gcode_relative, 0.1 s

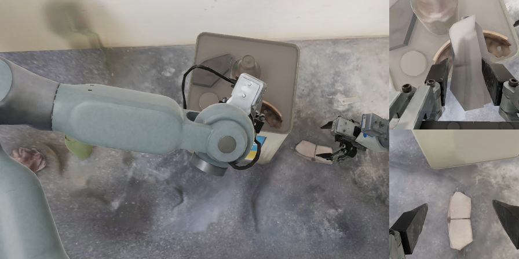R 470 -239 126, 6 54 -84, 99 -11 1, 75. L 434 -18 425, 44 -15 -89, -33 -94 0, 35. Camera 102 45 1437, 26 3 -96, 13 -99 0

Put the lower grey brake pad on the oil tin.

T1 G91 G1 X0.3 Y-2.8 Z-8.3 A-0.4 B0.0 C-0.2 S76.1
T2 G91 G1 X7.7 Y-11.9 Z-2.2 A0.1 B-0.1 C1.3 S0.0
